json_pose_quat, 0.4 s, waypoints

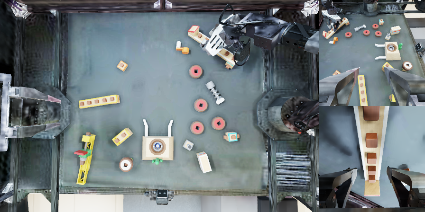R 287 -170 46, 21 26 -94, -77 64 0, 51. L 0 251 306, -2 -78 -62, -100 2 0, 43. Camera -1 1 700, 4 2 -100, 1 -100 -2
{"right": {"position": [0.287, -0.170, 0.046], "rotation": [0.152, -0.420, 0.891, 0.074], "gripper": 0.051}, "left": {"position": [0.000, 0.251, 0.306], "rotation": [0.311, 0.630, -0.643, 0.305], "gripper": 0.043}}

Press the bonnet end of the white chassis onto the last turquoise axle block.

{"right": {"position": [0.290, -0.168, 0.053], "rotation": [0.157, -0.420, 0.891, 0.076]}, "left": {"rotation": [0.310, 0.630, -0.643, 0.305], "gripper": 0.044}}
